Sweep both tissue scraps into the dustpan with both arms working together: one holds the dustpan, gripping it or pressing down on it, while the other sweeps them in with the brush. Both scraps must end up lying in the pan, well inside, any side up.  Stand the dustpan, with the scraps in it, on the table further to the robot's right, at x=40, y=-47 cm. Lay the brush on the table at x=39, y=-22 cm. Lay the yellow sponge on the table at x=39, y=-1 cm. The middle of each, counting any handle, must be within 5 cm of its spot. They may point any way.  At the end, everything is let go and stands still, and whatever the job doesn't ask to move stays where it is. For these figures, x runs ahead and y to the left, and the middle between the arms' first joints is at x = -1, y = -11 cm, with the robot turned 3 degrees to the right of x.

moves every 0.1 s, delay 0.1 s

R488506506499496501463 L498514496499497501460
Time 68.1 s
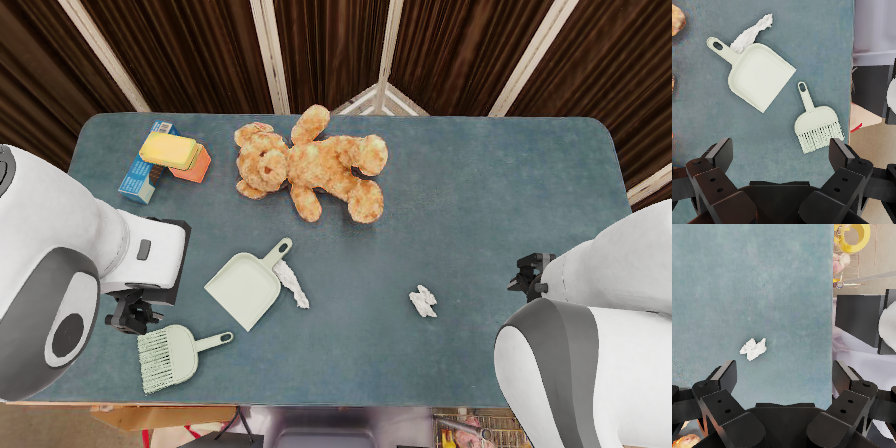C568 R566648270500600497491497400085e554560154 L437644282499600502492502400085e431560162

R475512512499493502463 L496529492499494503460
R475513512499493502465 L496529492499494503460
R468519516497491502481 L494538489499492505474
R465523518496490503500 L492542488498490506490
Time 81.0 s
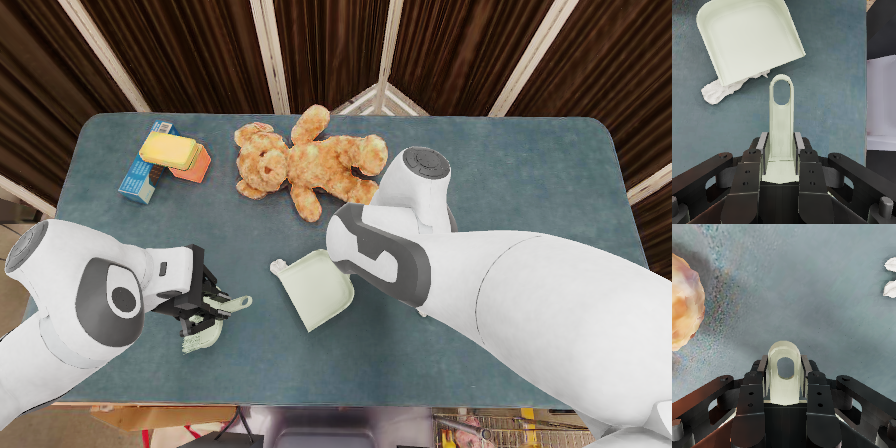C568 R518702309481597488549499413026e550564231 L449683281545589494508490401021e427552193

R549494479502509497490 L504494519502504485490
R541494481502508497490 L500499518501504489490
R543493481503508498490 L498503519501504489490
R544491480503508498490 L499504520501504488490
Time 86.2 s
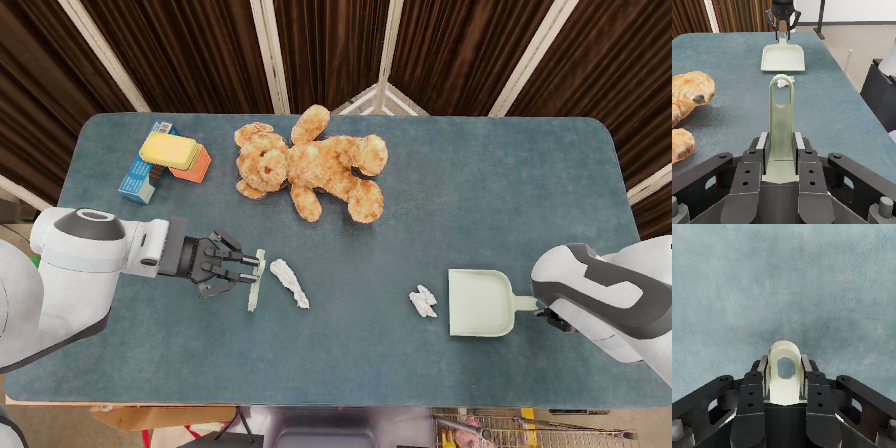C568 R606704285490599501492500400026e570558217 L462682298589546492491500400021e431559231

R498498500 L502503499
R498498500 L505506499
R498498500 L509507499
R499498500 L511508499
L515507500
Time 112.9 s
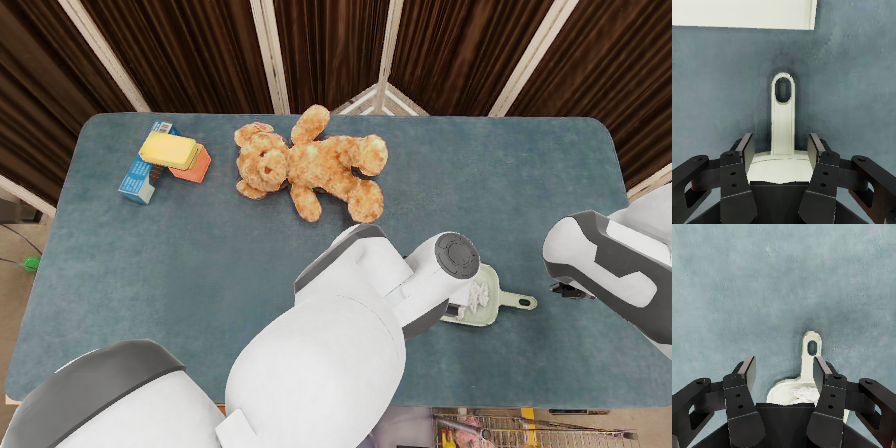C568 R609689297498600500481499402052e568556213 L531714291488599502481500402048e475572231

R499498500 L501491500
R499498499 L493480505500501499500
R499499499 L485469510500501498500
R499499499 L484471508
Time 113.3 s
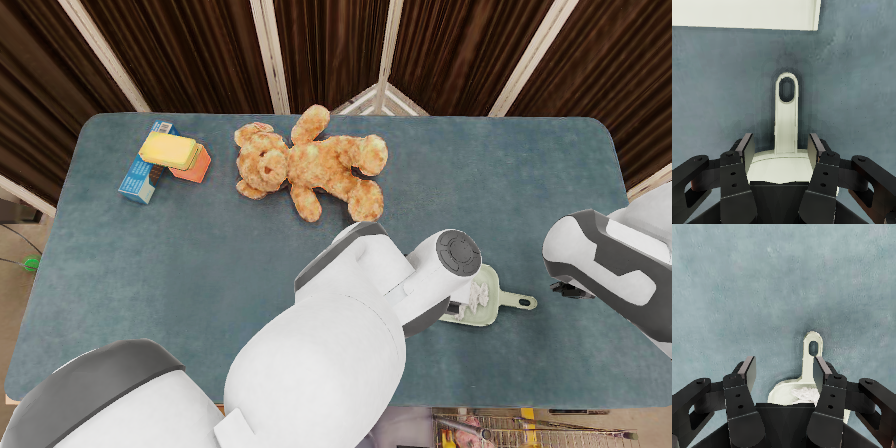C568 R609689298498600500481499402052e568557213 L531712292488599502482500402048e474572232

R499499499 L476468511499502497537
R499499499 L468469511499504497537
R499499499 L461470512498504496536
R499499499 L466475506498504496523
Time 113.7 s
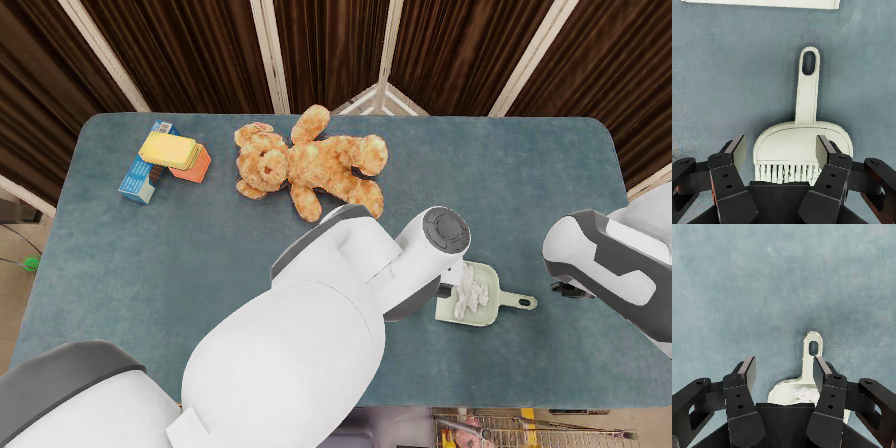C568 R609689298498600500481499402052e568557213 L526706299489599502482500402068e469569232

R499499499 L465474506498503496510
R499499499 L466474505498503496500
R499499499 L464472507497503495500
R499499499 L470475503497503495500
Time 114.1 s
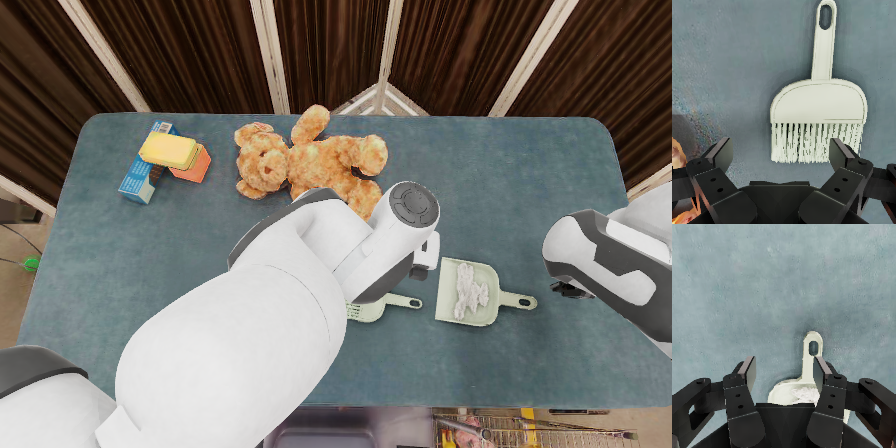C568 R609689298498600500481499402052e568557213 L516700305491600502481501402085e463566231

R499499499 L469475504497503494500
R499499499 L468474504497503494500
R499499499 L466473506497503494500
R499499499 L472477502497503494500
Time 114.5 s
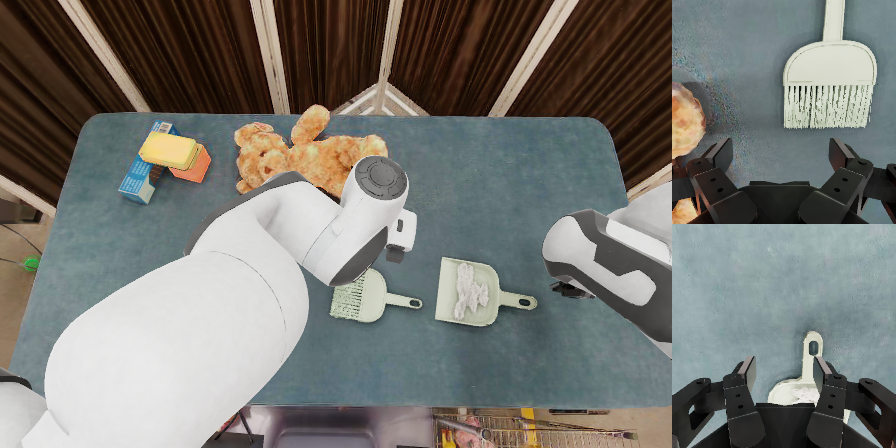C568 R609689298498600500481499402052e568557213 L506694311492600502479500402085e458563231

R499499499 L471476503497503494500
R499499498 L471476503497503493500
R499500498 L469474506497503493500
L474477503498502493500
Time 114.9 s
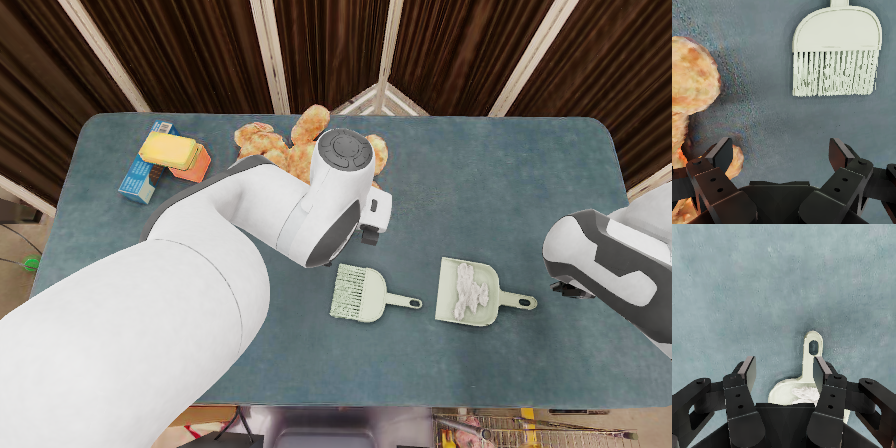C568 R609689298498600500481500402052e568556213 L496689317494600501478499402085e453561230

L474476505498502493500
L474475506498503493500
L472473509498503493500
L478476507498503493500
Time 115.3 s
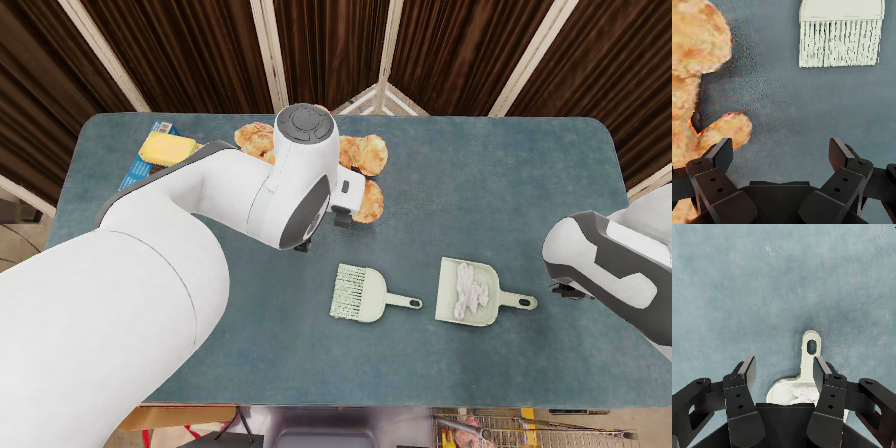C568 R609689297498600500481499402052e568556213 L486683322496600500478499403085e449560229

L477477509498503493500
L476478510498503492500
L472479513498503492500
L479482509498503492500
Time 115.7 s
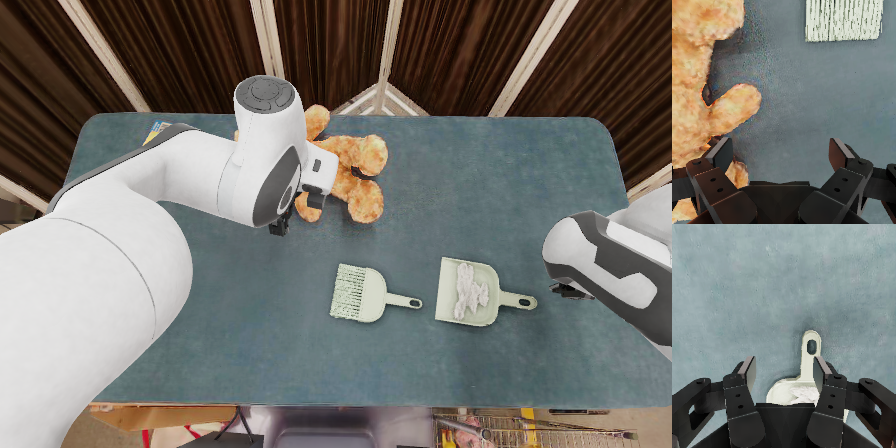C568 R609689297498600500481499402052e568556213 L476678328498600499477499403085e445559228

L477486510498503492500
L476491512498503492500
L473494516498504492500
L479497514499503493500
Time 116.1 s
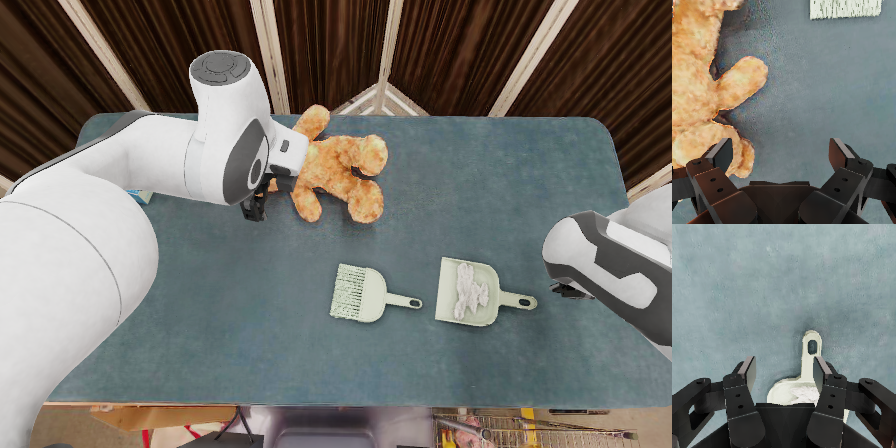C568 R609689297498600500481500402052e568556213 L468675332501600498476498403085e443559229

L478501517499503493500
L478505520499503493500
L474507524498504492500
L479506521498504493500
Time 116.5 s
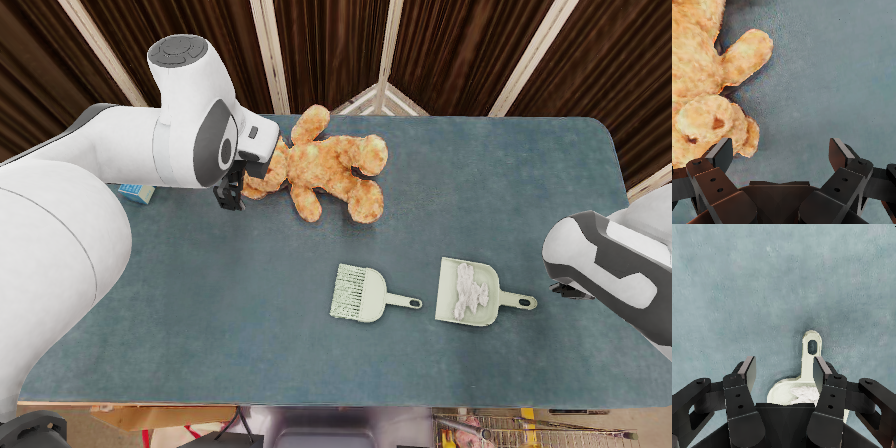C568 R609689297498600500481500402052e568556213 L456674338504600497475498403085e441560232

L477506523499503493500
L476506524499503493500
L474505526499504492500
L479504523500503492500
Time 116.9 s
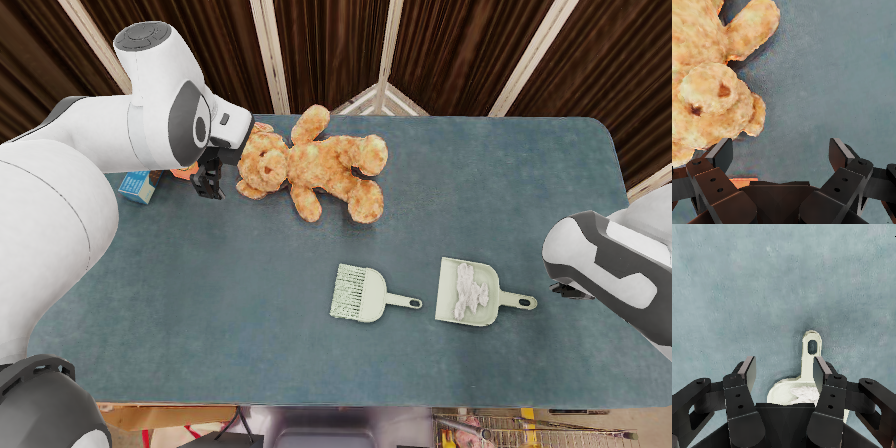C568 R609689297498600500481500402052e568556213 L446675344507600496474498404085e440563238

L478505525500503492500
L477505526500504492500
L474505528500504492500
L479504525500504493500
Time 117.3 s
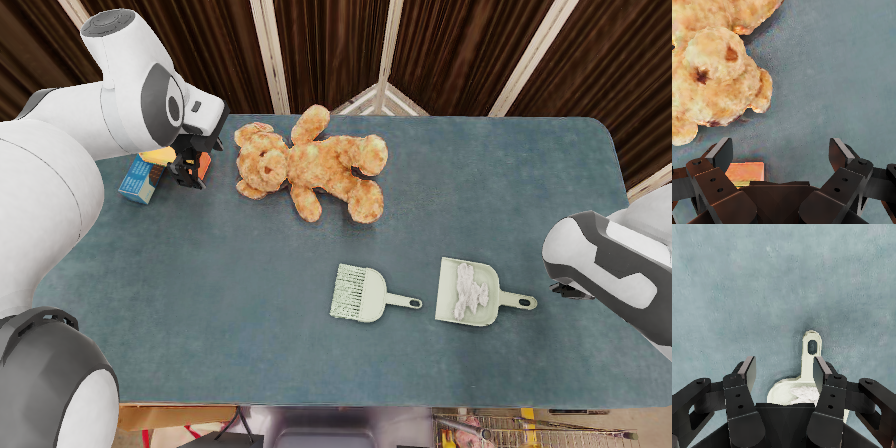C568 R609689297498600500481500402052e568556213 L435677350510599494473497404085e438566244

L478504526500503493500
L477504527501503492500
L474504530501504492500
L479503527501504492500
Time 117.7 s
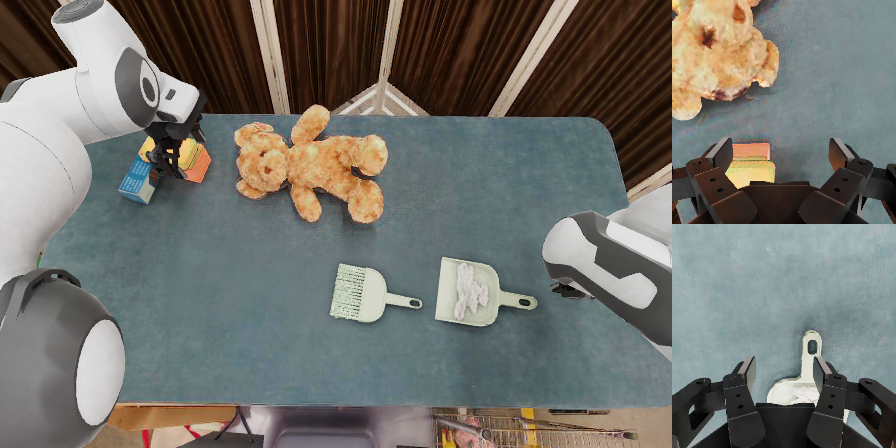C568 R609689297498600500481500402052e568556213 L425678356512599493472497404085e435571250

L478506528501504492500
L479509529501504492500
L476512532502504492500
L484510528502504492500
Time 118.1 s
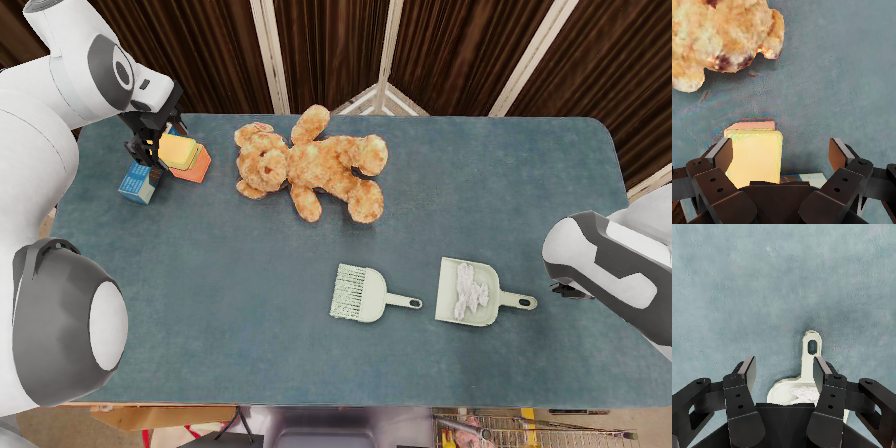C568 R609689297498600500481500402052e568556213 L414680362514599492471496404085e431577257

L485512528502504492500
L489512526502504492500
L491511526503504492500
L493510524503503492500
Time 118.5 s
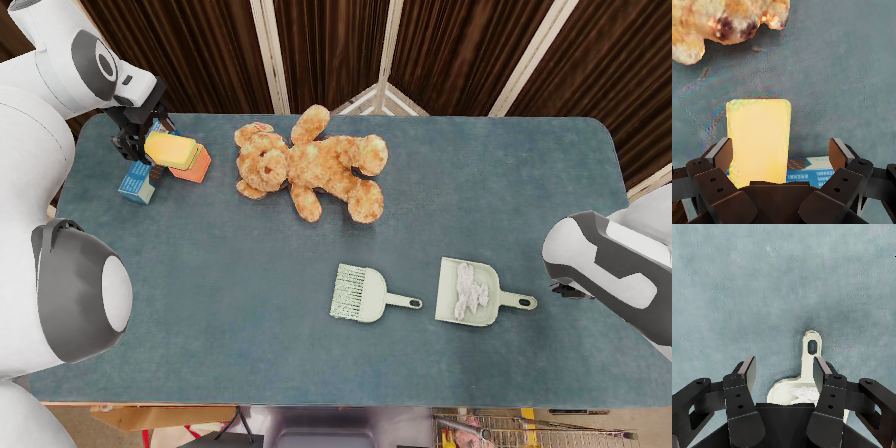C568 R609689297498600500481500402052e568556213 L406684368516598490470495405085e427585263

L496508522503503492500
L501504518503503493500
L503502517504504493500
L505500516504504493500
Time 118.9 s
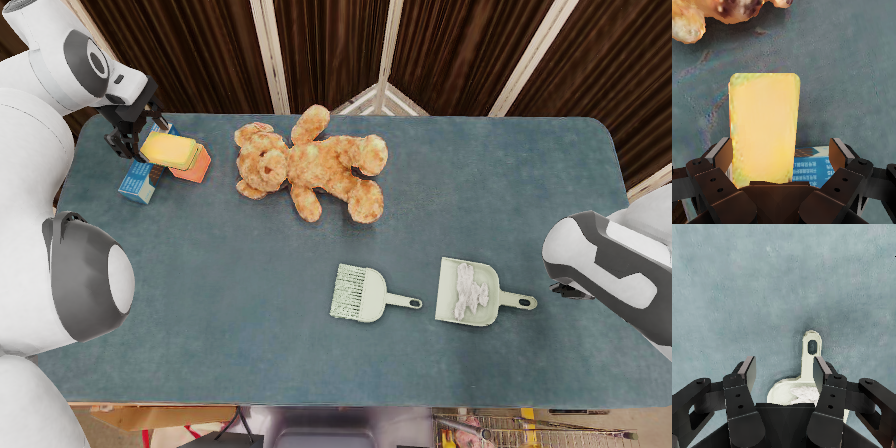C568 R609689297498600500481500402052e568556213 L401688371518598490470495405085e423591267

L506499515504504493500
L505500514504503493500
L505500514504503493500
L505501514504503493500
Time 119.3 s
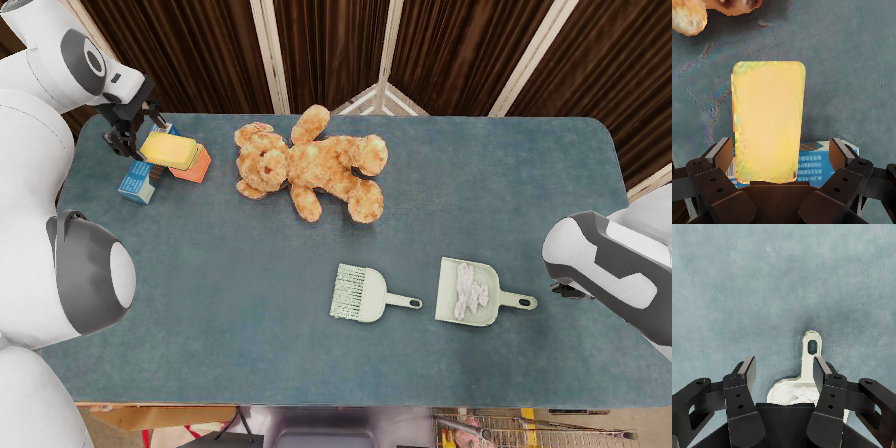C568 R609689297498600500481500402052e568556213 L399689373518598490469496405085e422594269

L507500513503503493500
L509498512503503493500
L511497511504503494500
L512496510504503494500
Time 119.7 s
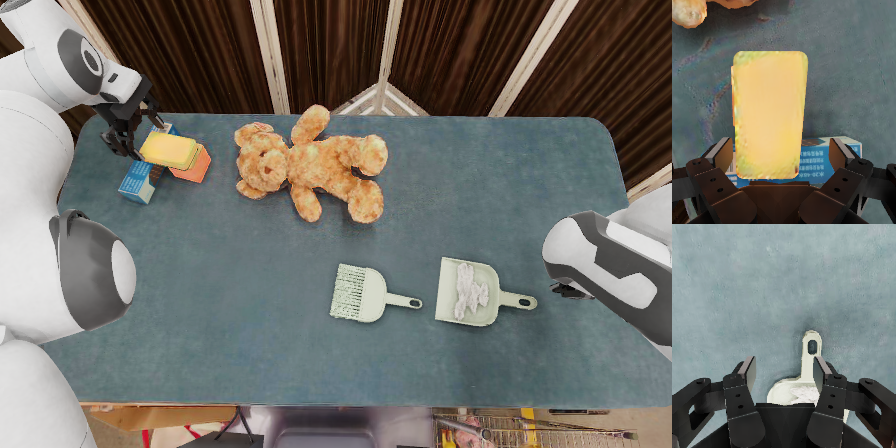C568 R609689297498600500481500402052e568556213 L397691374519598489469495405085e421597270

L513495509504503494500
L512495509504503494500
L510496507503503495500
L506498505502502497500
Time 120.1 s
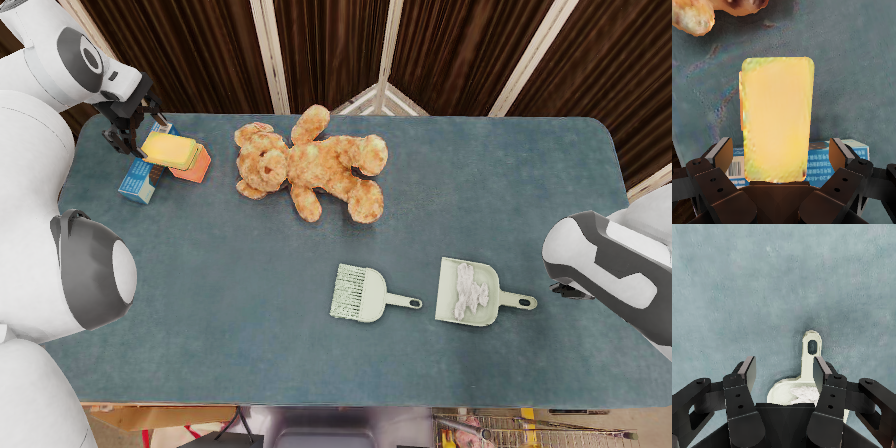C568 R609689297498600500481500402052e568556213 L399690375521597491468498405085e421597270

L502500502
hold
hold
hold
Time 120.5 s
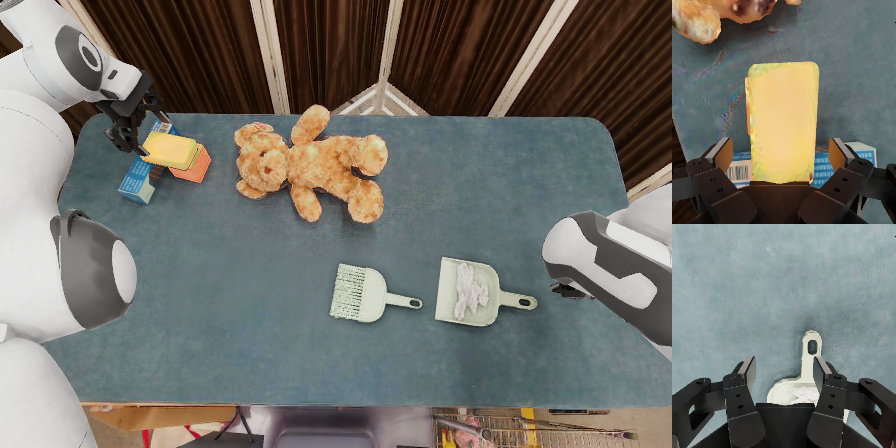C568 R609689297498600500481500402052e568556213 L400690376523597492466500406085e420598270

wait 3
L503503499
L505506497501500502500
L506508497
L506510496502500503500
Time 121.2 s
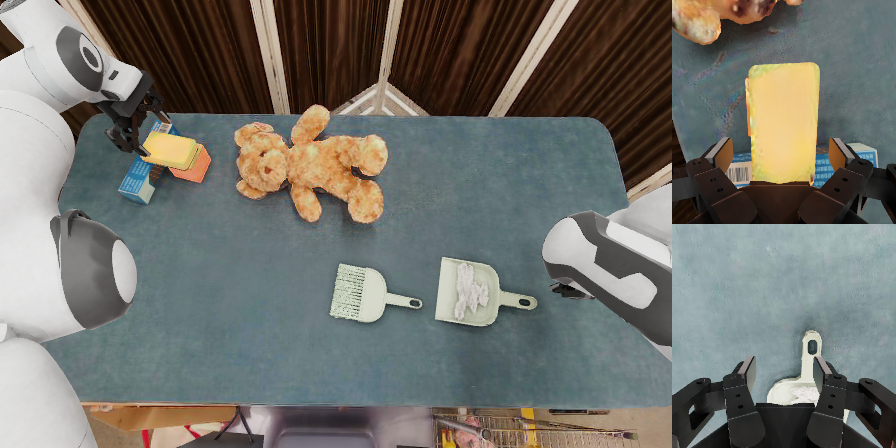C568 R609689297498600500481500402052e568556213 L401690376524597492466500406085e420598270

L506511495
L505512494
L505513494
L505514494
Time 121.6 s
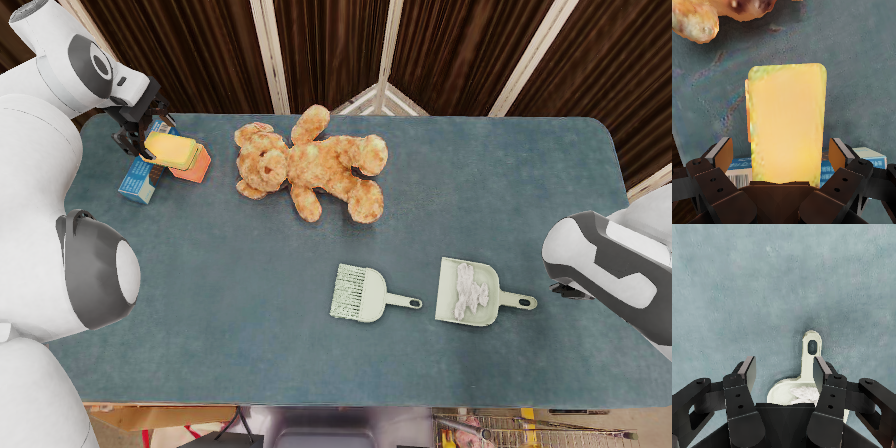C568 R609689297498600500481500402052e568556213 L402694376523597493466501406085e421598271

L504514494
L504515495
L503512496
L502509497
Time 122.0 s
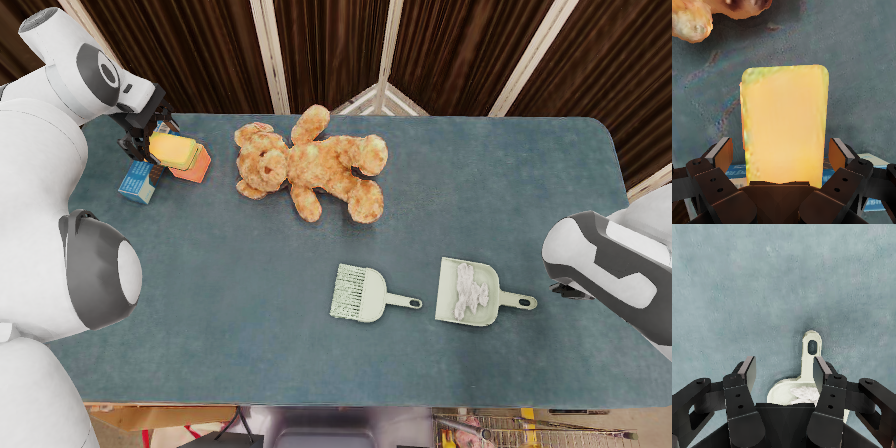C568 R609689297498600500481500402052e568556213 L403697375523597493466501406085e422598271

L501505497
L501503498
L501502498
L501502498
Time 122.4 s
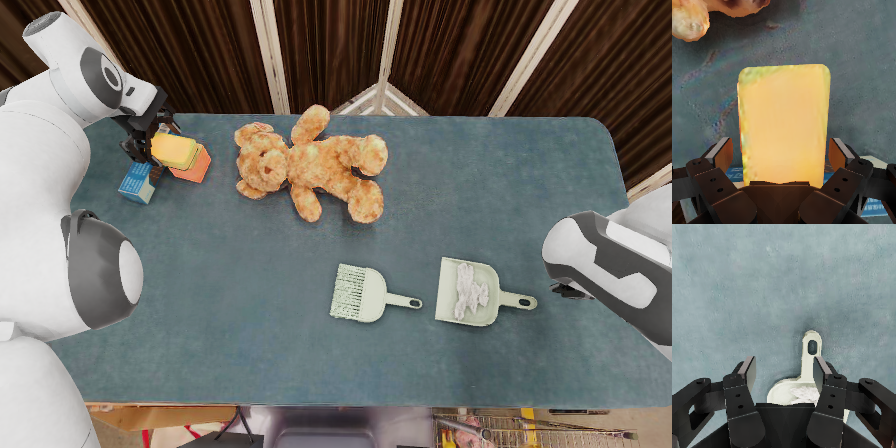C568 R609689297498600500481500402052e568556213 L403699375523597493466501406085e422598271

L501501497500500501460
L501500496500500501460
L499498497500500501460
L498497497500500501460
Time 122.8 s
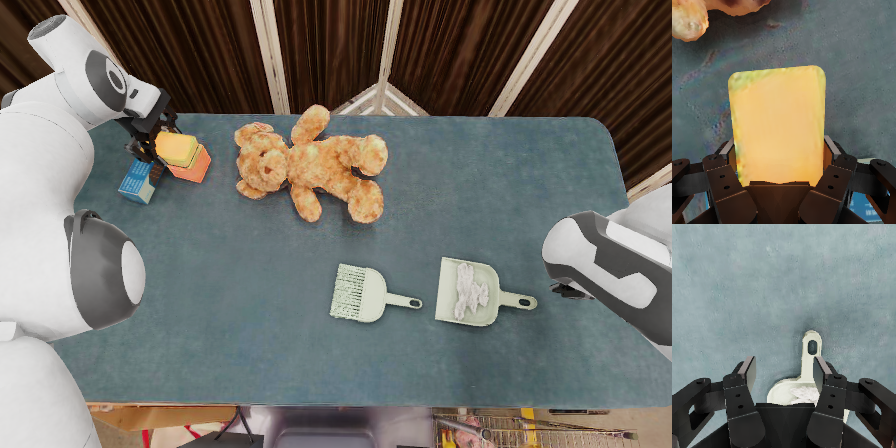C568 R609689297498600500481500402052e568556213 L404700375522597493466501406068e422598271

L498496497500500500460
L499496497500500500460
L500497498500500500460
L500498499
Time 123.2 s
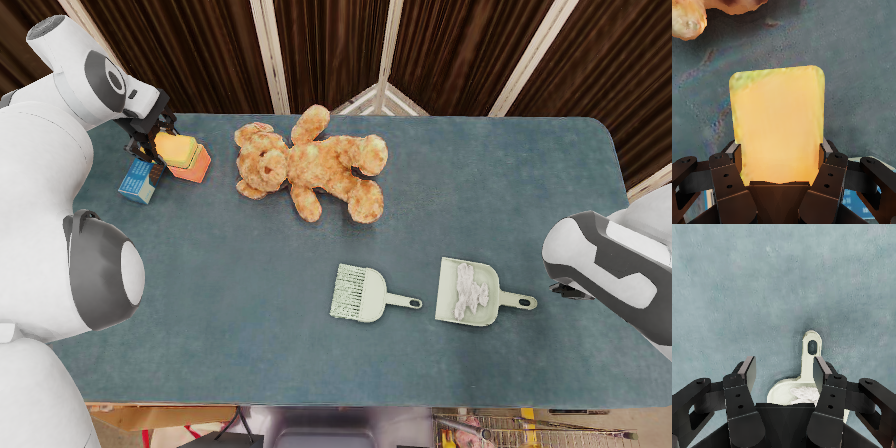C568 R609689297498600500481500402052e568556213 L403700375522597494466501406058e423597271

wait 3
L500499500
L500496501
L500484501
L500472501
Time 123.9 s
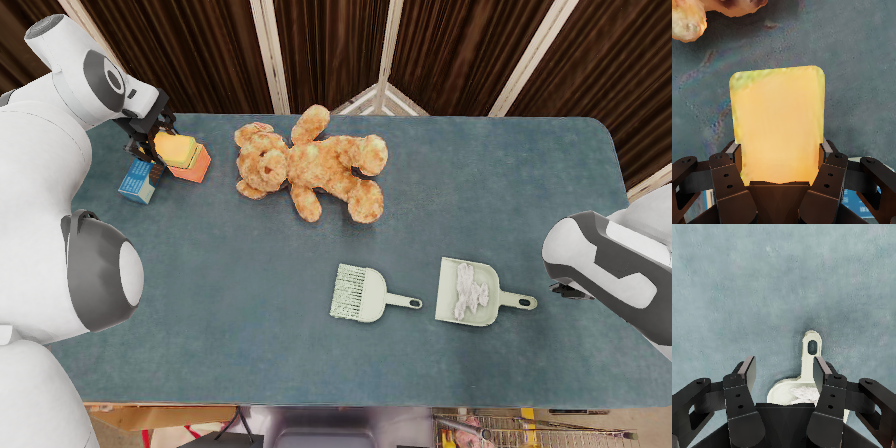C568 R609689297498600500481500402052e568556213 L403699375522597494466501406057e423596270

L500466500
L500465498
L500476497
L499487497
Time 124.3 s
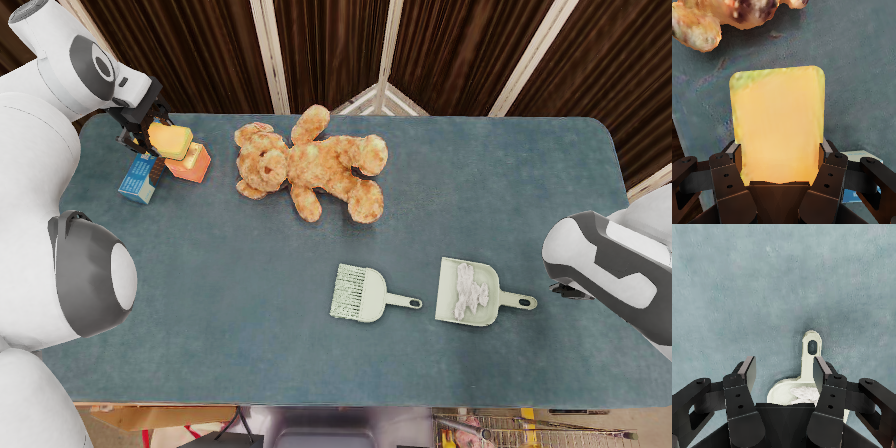C568 R609689297498600500481500402052e568556213 L404690375522597495466503406057e423593268

L499497497497500501490
L499502497497500501490
L499503497497500501490
L498503498497499501490
